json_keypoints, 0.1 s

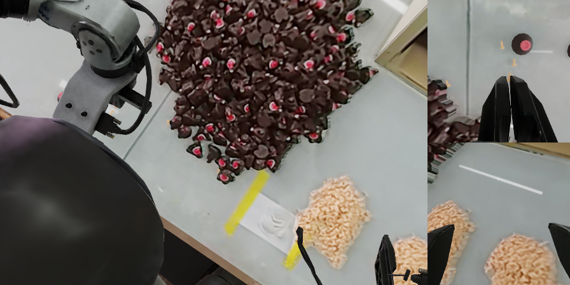R 242 -265 86, 72 35 -60, 40 -91 -5, 82. L 172 153 35, -25 -3 -97, -13 99 0, 3. Camera 120 -48 693, 13 10 -99, 60 -80 0
{"right": {"points": [155.3, -306.8, 157.2, 221.5, -218.2, 88.3, 262.6, -311.2, 83.4]}, "left": {"points": [202.2, 156.9, 151.2, 170.4, 164.7, 35.1, 173.4, 142.2, 35.1]}}

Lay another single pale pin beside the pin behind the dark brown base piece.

{"right": {"points": [155.4, -306.8, 157.4, 221.6, -218.1, 88.5, 262.7, -311.1, 83.6]}, "left": {"points": [203.0, 159.9, 144.0, 170.4, 167.2, 28.3, 173.2, 147.4, 28.0]}}
